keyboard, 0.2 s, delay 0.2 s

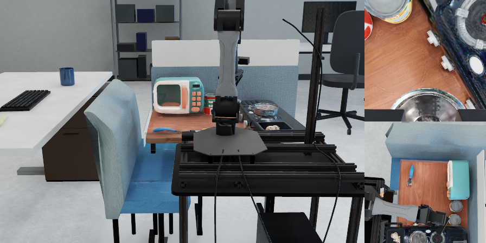R 177 334 1435, 10 98 18, 89 0 -46, 11. Camera 446, 0 29 96, 100 0 0

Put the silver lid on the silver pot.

> d24 r1 s2 q2 x11
